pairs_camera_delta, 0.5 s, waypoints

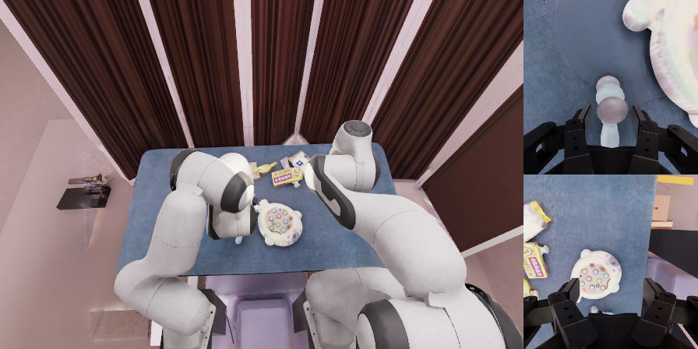R 235 55 991, -1 52 85, 9 85 -52, 69. L -85 227 1320, 0 49 87, 94 29 -16, 44. Camera 1327, 1 -51 -86

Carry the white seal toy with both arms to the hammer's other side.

R: position x=-13 y=+21 z=+79 rotation rx=-0.8 ry=-5.7 rz=-4.1 grip=+1 | L: position x=+20 y=+4 z=-44 rotation rx=+0.4 ry=+1.2 rz=+1.7 grip=+25
